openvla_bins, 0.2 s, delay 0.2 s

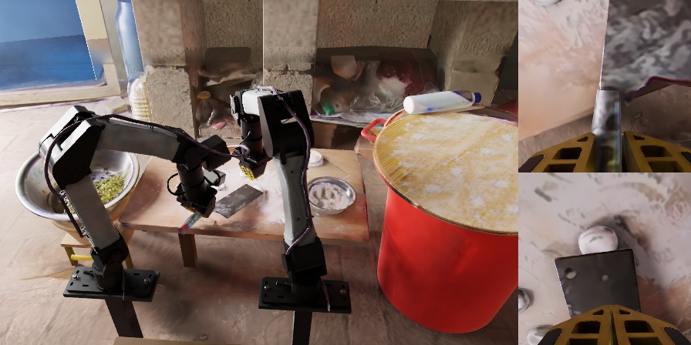R -17 11 1223, 2 82 58, 72 39 -58, 0. L -153 103 1121, 5 66 75, 89 31 -33, 16. Camera 839, -1 -79 -62

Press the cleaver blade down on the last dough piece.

128 132 131 127 128 128 0 128 130 130 128 129 128 0
